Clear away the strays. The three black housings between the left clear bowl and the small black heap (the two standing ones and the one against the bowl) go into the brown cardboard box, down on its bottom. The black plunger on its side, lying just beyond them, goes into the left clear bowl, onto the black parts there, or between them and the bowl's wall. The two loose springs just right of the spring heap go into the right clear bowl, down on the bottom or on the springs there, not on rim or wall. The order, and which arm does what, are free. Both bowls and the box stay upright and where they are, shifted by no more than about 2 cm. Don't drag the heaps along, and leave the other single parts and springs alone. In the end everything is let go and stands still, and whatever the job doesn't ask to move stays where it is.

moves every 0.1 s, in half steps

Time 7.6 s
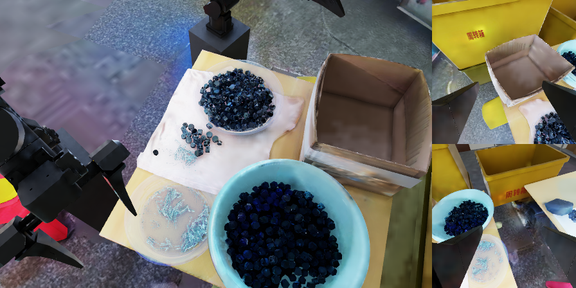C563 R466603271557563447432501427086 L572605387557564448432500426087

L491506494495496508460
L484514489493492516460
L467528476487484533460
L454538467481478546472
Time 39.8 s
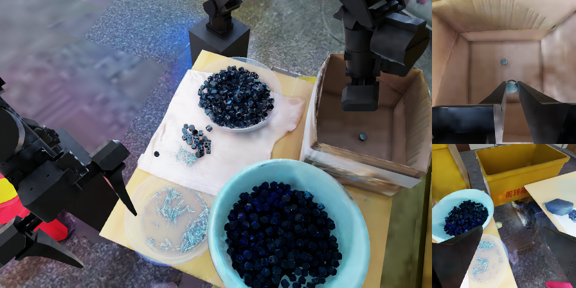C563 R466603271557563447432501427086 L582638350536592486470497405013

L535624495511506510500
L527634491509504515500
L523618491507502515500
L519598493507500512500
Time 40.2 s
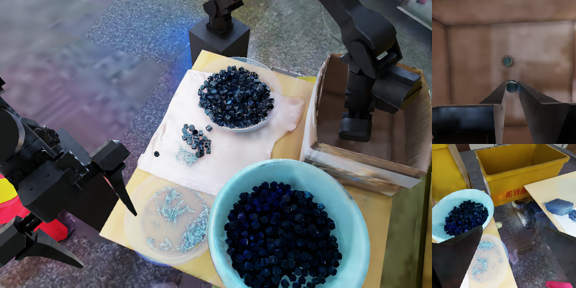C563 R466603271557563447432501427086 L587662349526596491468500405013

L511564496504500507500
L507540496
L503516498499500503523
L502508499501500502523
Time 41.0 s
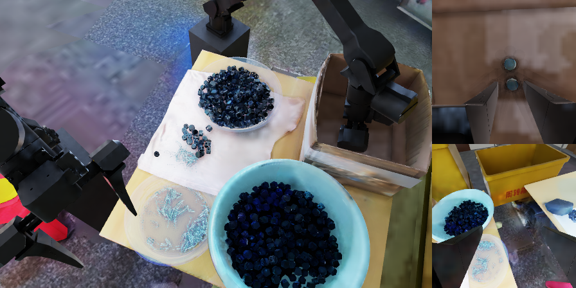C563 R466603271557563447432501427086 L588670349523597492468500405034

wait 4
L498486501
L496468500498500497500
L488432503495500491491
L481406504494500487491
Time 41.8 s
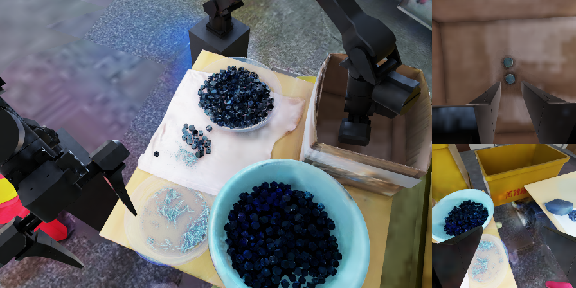C563 R466603271557563447432501427086 L586661349527596490468500405025

L476380507493500485500
L475366508491500485500
L465376505488496488500
L457394503489490493500
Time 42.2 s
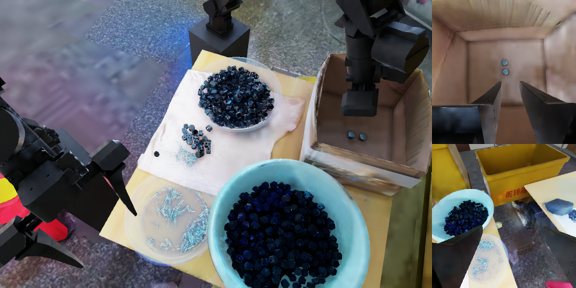C563 R466603271557563447432501427086 L581636350536592485469496405024

L432426496486482504500
L415448491484476512500
L389476483482464525500
L370494478482456532500
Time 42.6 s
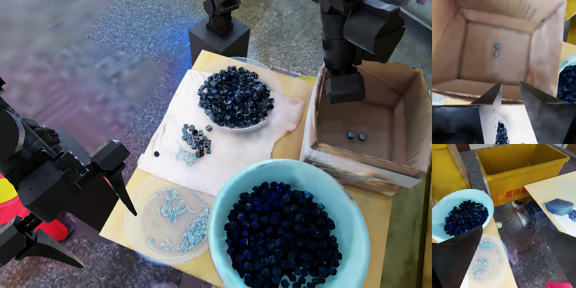C563 R466603271557563447432501427086 L562627348530594482490485402024

L360512481487452533500
L361524486495450531500
L366540495502450522500
L367552501508450516500
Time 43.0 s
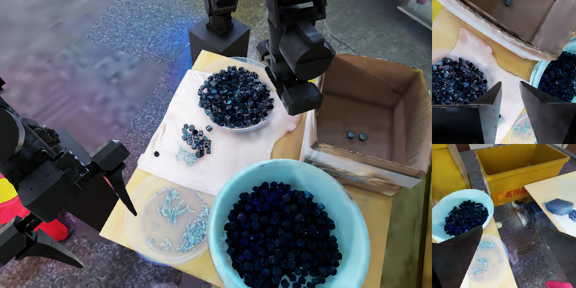C563 R466603271557563447432501427086 L534632345518598488527483405024

L373566506511452507500
L378568511512454500500
L381572511510456494500
L380572510509458492500
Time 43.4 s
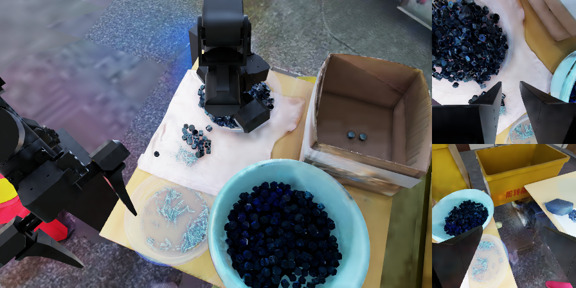C563 R466603271557563447432501427086 L509646347521598502555490417024

L394568510509462488500
L404564511508466486500
L439564516511470484500
L466568518516474483500
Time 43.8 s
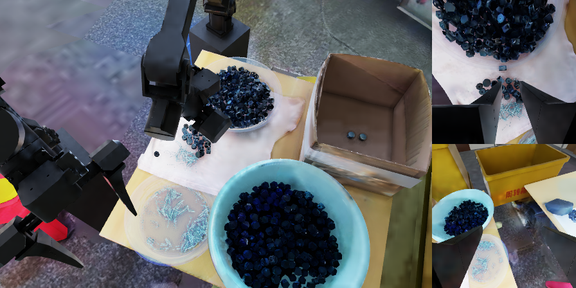C563 R466603271557563447432501427086 L493659349529595514572488431024

L495556515516482488500
L506544513514488492500
L507522508507494496500
L504508502
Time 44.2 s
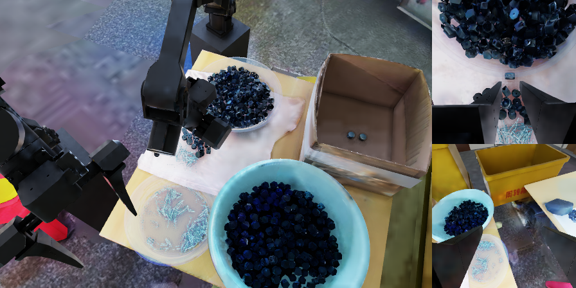C563 R466603271557563447432501427086 L494667352532592524576490436024

hold
hold
hold
L503506501504502500500
L506514506508502498500
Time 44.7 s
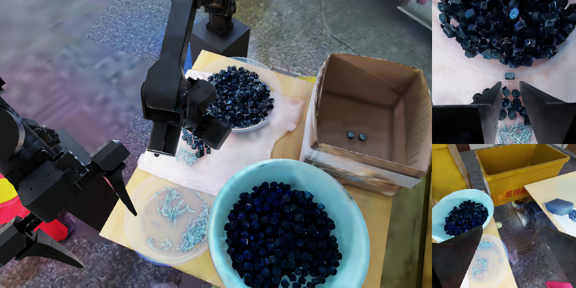C563 R466603271557563447432501427086 L494667352533591525576491435024

L509518506508502498500
L509518506506500499500
L506516506506498499500
L505514504
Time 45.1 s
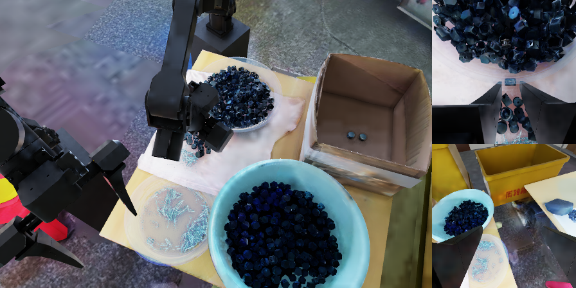C563 R466603271557563447432501427086 L496671353534589529576493435024

L504510502
L502506503502502499500
L501504502502502499491
L501502502502500499491
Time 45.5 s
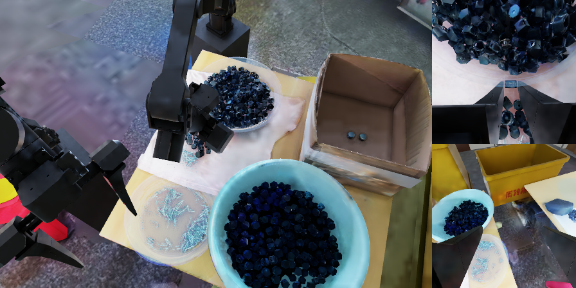C563 R466603271557563447432501427086 L496672353534589530575493435017

L501502502502500499490
L500502500500500500494
L500502500500500500495
hold
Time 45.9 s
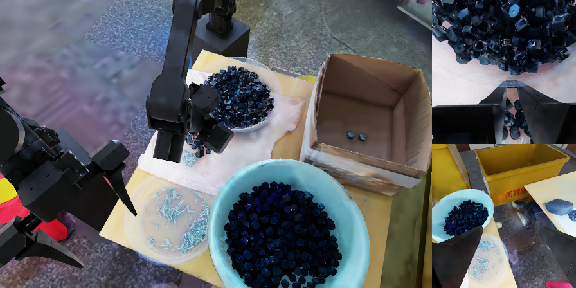C563 R466603271557563447432501427086 L496672353535589530575493435013

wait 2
L494488494497500502504
L488474484492500502500
L486448473481504507500
L486428469471510510500
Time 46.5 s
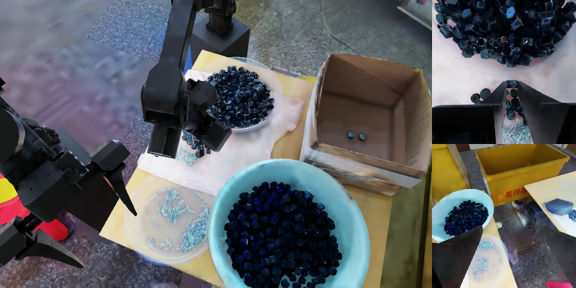C563 R466603271557563447432501427086 L494665350533592522574489434013

L508426474474518511500
L529436482482524509500
L565438489491530508500
L591436492495536508500
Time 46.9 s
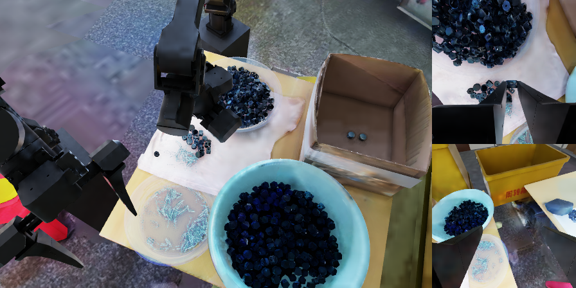C563 R466603271557563447432501427086 L502652346528596505563486423013

L611432494496542505500
L616428491497544502500
L619426491496546498500
L620424493496546493500
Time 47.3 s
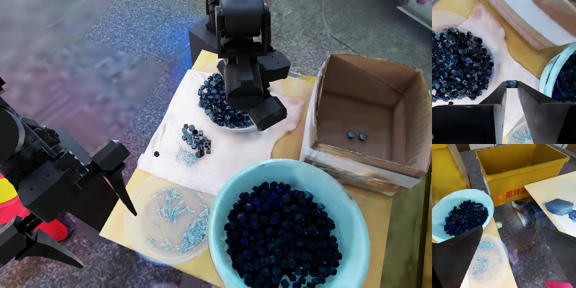C563 R466603271557563447432501427086 L526638345527596495537485408013

L625434497498548489500
L629444501500548488500
L633462508504548484500
L637474513507548481500
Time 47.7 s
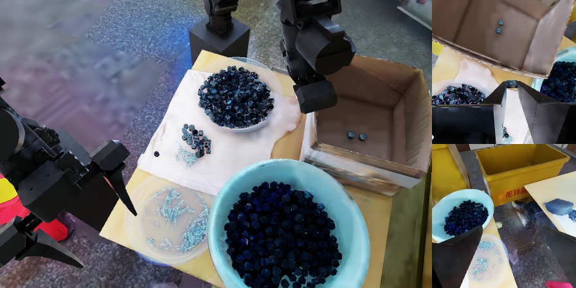C563 R466603271557563447432501427086 L552628346532594486503484401013

L631490516512546481500
L629500520514544480500
L602524518513536487500
L578544514512528493500
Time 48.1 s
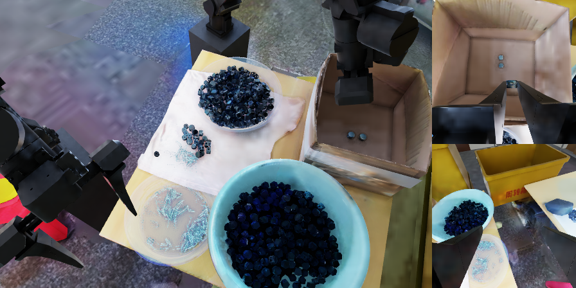C563 R466603271557563447432501427086 L576630350538591484474494404013

L545578505512518504500
L530602503512512509500
L514622501512506516500
L506632499510502520500
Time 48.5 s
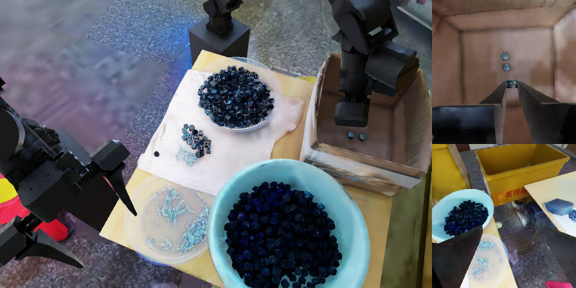C563 R466603271557563447432501427086 L581651351529595489468499405013

L502616499509500518500
L501600502508500516500
L503564501504500511500
L499538498502500508500
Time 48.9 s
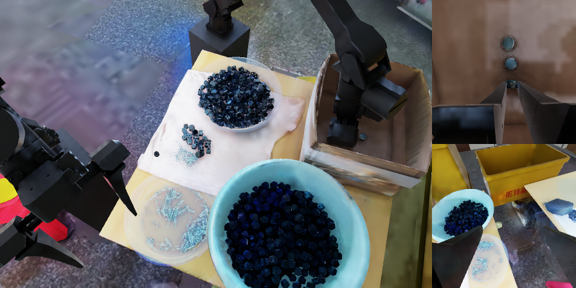C563 R466603271557563447432501427086 L581669351519598493468500405013

L502516499501500502523
L502506499500500500523
L500502500500498500515
hold
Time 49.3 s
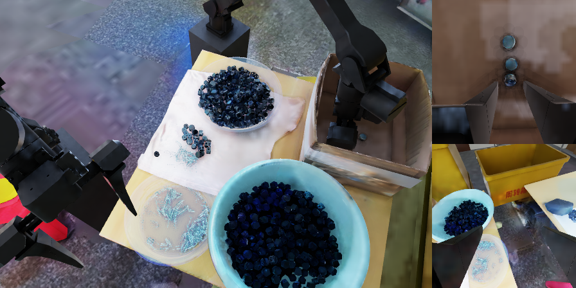C563 R466603271557563447432501427086 L581670351518598494468500405034

hold
hold
hold
hold
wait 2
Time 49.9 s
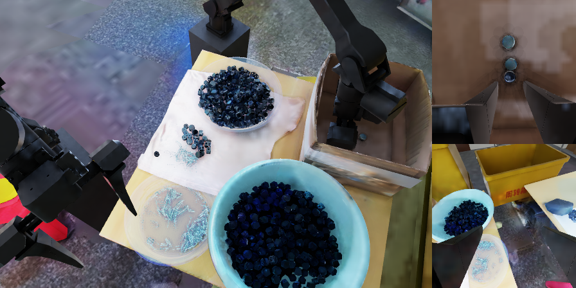C563 R466603271557563447432501427086 L581670351519598494468500405034

R502512511502498503460 L501482502498500497500
R503522521507494508460 L501464502497500495500
R505546544512488516460 L498426501496502489500
R507562561517482520462 L497396499492502484500
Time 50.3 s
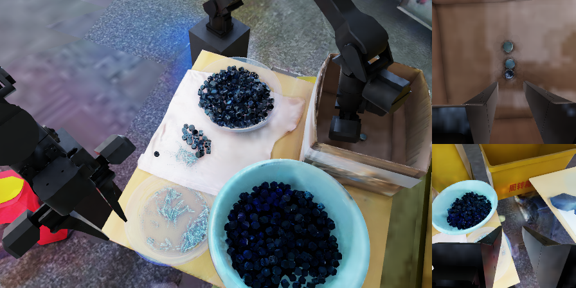C563 R467609277555570454436501423024 L581660351524597491468499405034

R509584581520476530483 L496370500490500480500
R510592590521472534493 L496356500487500478500
R510600594520468537507 L486370515489500481500
R510600594520468537500 L476390526491500485500
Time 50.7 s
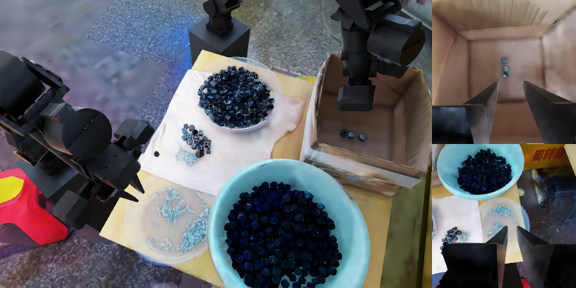C563 R469627295544586476453499412013 L579634352537592484467496406034

R510598594517466539500 L461422547497500490500
R511598596515464540500 L448444562499502494500
R511598596512462539500 L454470556
R510596594509462539500 L466486541
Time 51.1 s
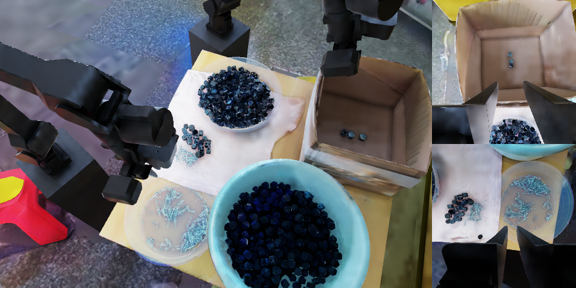C563 R471646314523597494477499403013 L571624362540590482466496406034

R507584585506466536500 L484496519
R506574576505470532500 L494498506
R505552551502478522500
R504534533499486514500
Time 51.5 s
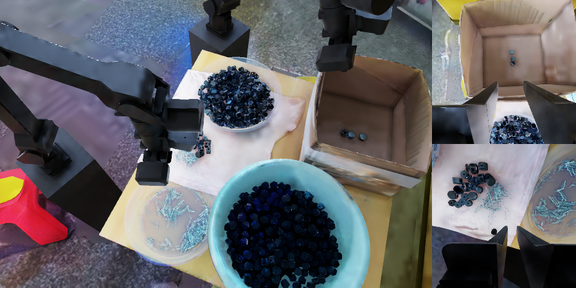C563 R472659327504600499495499400013 L569623364540590482466496406034

R504514514500494507500
R502506503
R500500500
hold
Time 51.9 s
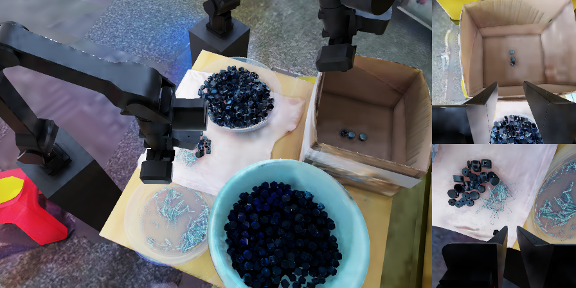C563 R472660328502600499497499400013 L569623364540590482466496406034

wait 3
R499514503
R500526507
R500544507
R500554504501500502500
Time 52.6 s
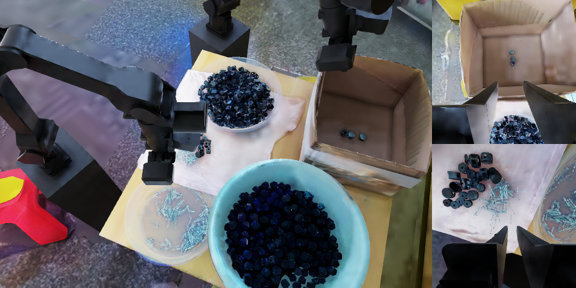C563 R472666329502600499498499400013 L569623364540590482466496406034

R501548502
R500536500
R500522500
R500516500
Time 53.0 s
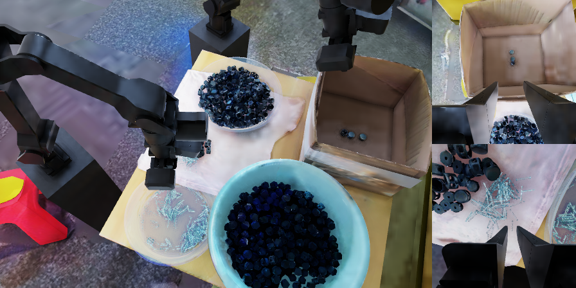C563 R472673329501600499498499400013 L569623364540590482466496406034

R500508500
hold
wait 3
R500502500500500500494
R498500501500500500494
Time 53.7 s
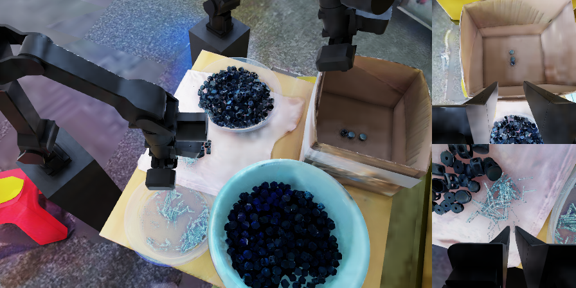C563 R472673330501600500498500400004 L569623364540590482466496406034

R500500500
R499502498501500502505
R499502498501500502496
hold
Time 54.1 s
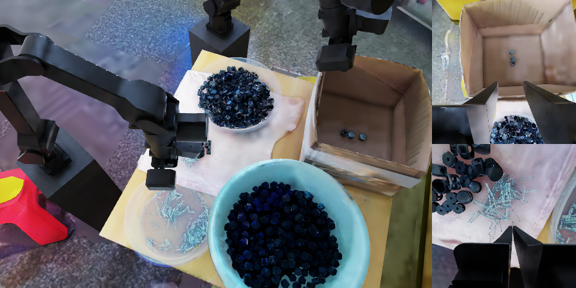C563 R472673330501600500497500400001 L569623364540590482466496406034

hold
hold
R500486500
R500472500
R503446501499496498500
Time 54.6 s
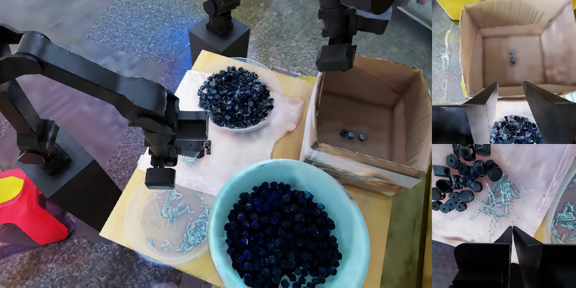C563 R472670330501600500498500400000 L569623364540590482466496406034

R503428501499494498500
R503436501
R500454500502496499500
R501476502
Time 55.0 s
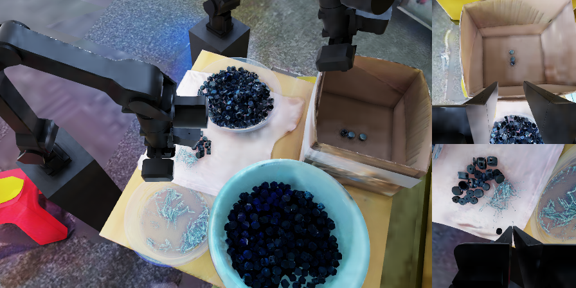C563 R472660329501600499501499400000 L569623364540590482466496406034

R501490502
hold
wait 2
R503498482500504500500
R502498464500510500500
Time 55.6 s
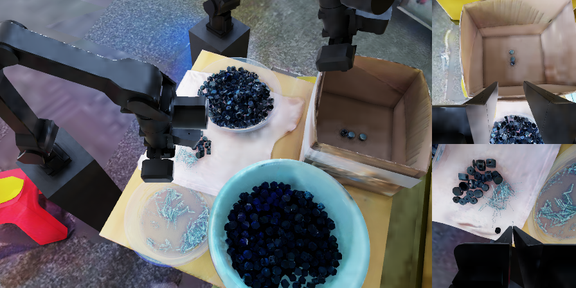C563 R472659327501600500499500400000 L569623364540590482466496406034

R500498423500520500500
R499498393500526500500
R499496367498530501500
R500494360498528501500
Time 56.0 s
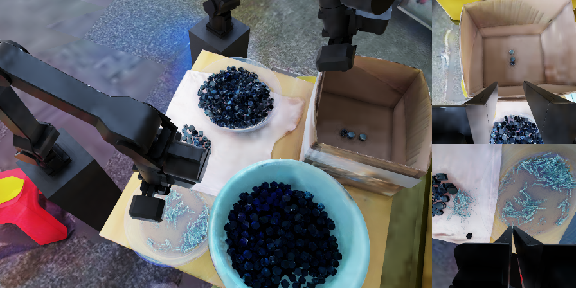C563 R472658306501600500481500402000 L569623364540590482466496406034

R499508379500522500500
R498522403500516500500
R500548442501508502500
R502566461
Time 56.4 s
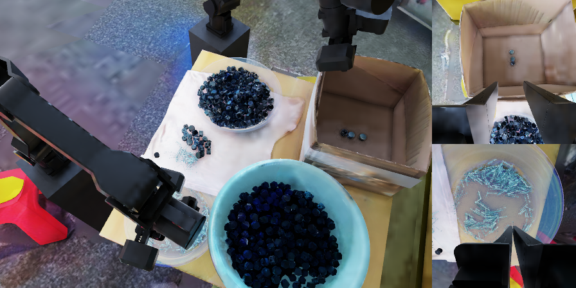C563 R472664289500600500471500404000 L569623364540590482466496406034

R501560486
R498544497
R500520500500500500514
R500510500500500500513
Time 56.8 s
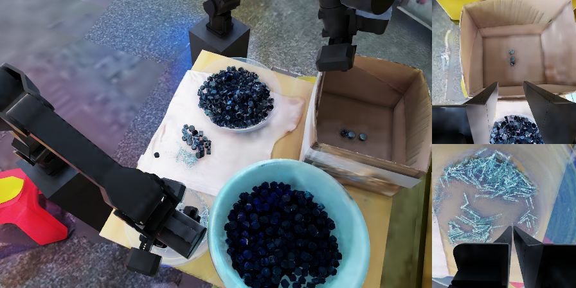C563 R472672288500600500472500404009 L569623364540590482466496406034

R500502500500500500511
hold
hold
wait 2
R500484500
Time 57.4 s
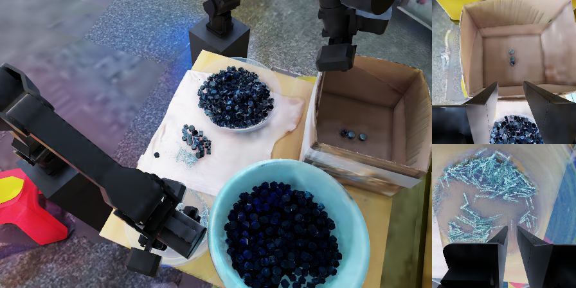C563 R472672287500600500472500404012 L569623364540590482466496406034

R500466500
R503442512498494501510
R504430526498488501510
R508444556498470504505
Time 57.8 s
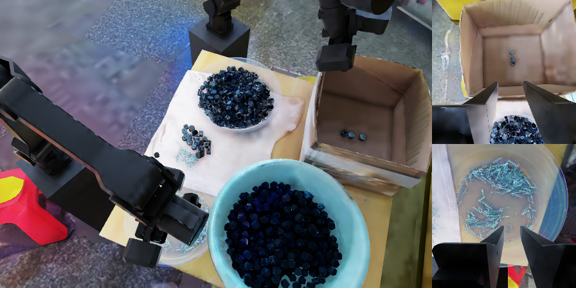C563 R472661292499600500478500403023 L569623364540590482466496406034

R512464577499456505500
R513486607499438510487
R515494622497426511488
R514500620496424512500
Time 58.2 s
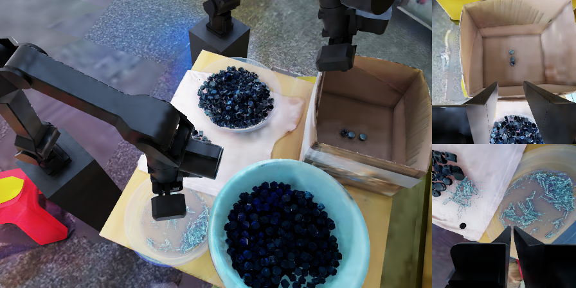C563 R475658313493600497521499402007 L569623364540590482466496406034

R512502612496428509505
R507518582498446508500
R505536558499460505500
R499544526498480504500
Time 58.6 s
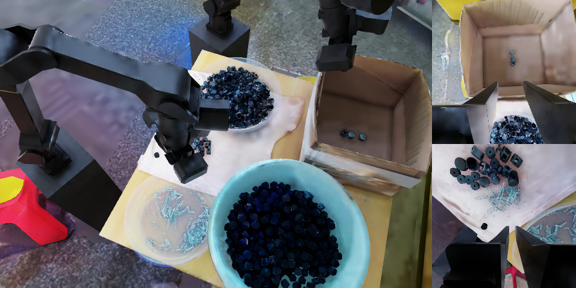C563 R477662328490599493554500416009 L569623364540590482466496406034

R498544508498490501500
R498526501
R500508500
hold
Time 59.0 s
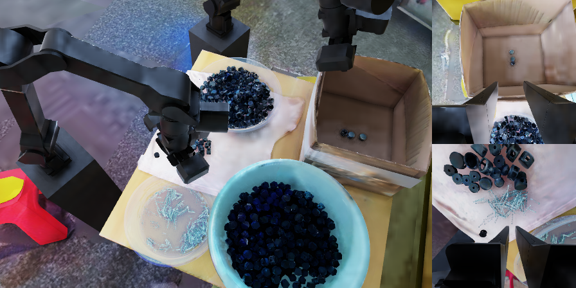C563 R476667328490599492556499417009 L569623364540590482466496406034

hold
hold
R501510497
R499522494497500499500
R497528495
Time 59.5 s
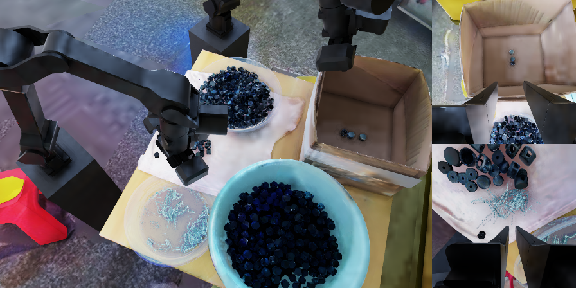C563 R476669328490599492556499417009 L569623364540590482466496406034

R498528497
R499522498
R499518498
R498508501
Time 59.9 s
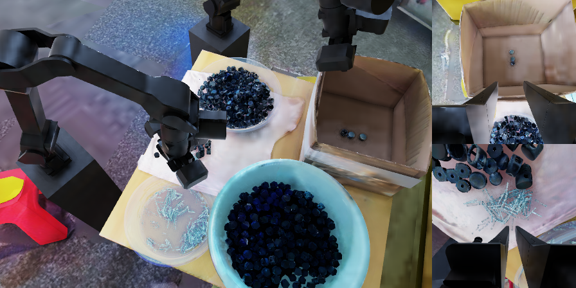C563 R476673327490599491556498417009 L569623364540590482466496406034

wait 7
R500500500
hold
R500502500
R499502498500500500491
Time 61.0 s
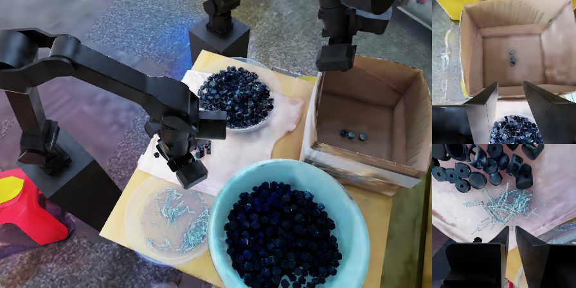C563 R476673327490599491556498417005 L569623364540590482466496406034

R499500498500500500491
hold
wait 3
R502500499
R502486499
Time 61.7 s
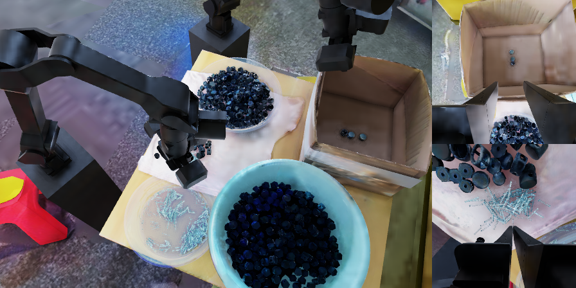C563 R476673327490599491556498417000 L569623364540590482466496406034

R500472500
R500448500502496499500
R501430502503494498500
R501438502
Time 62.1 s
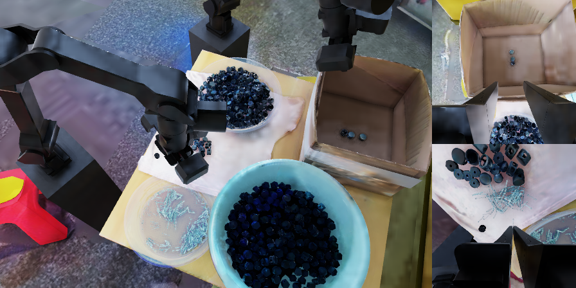C563 R476663327491599491558498419000 L569623364540590482466496406034

R499454503
R499476503
R501490502
hold
